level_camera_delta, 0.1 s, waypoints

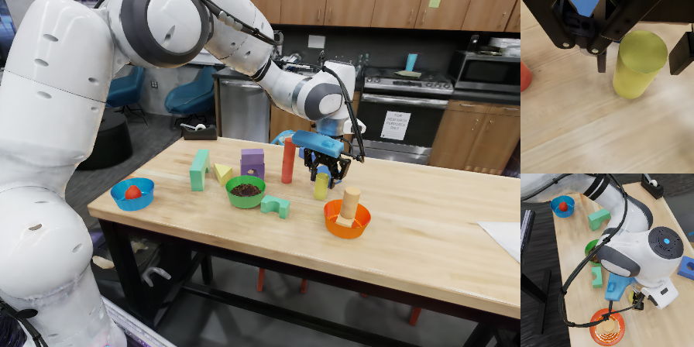R 196 451 729, 0 100 0, 74 0 -67, 62. Camera 505, 1 50 86, 100 -2 0

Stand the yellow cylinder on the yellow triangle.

R497496499500500500501
